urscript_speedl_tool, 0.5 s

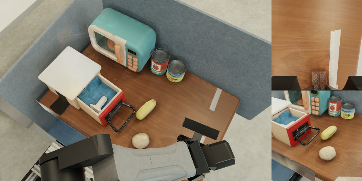R 132 733 104, 13 94 33, 91 1 -40, 27. Camera 747, 0 90 44, 100 0 0

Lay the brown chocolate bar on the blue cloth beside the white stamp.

speedl(in_tool([0.047, -0.022, -0.112, 0.01, -0.01, 0.01]), a=5)
rq_move(255)
